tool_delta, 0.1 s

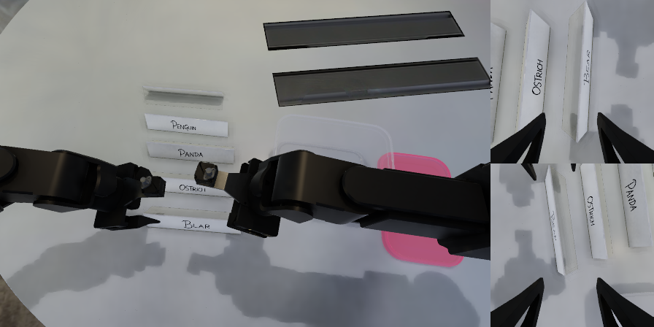R -4 439 105, -43 90 7, 21 2 98, 55. L -162 480 112, 49 87 0, 0 0 -100, 54. Camera 562, 2 92 39, 100 -2 0

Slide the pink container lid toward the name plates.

R467536452489499520501 L552524518498493504502
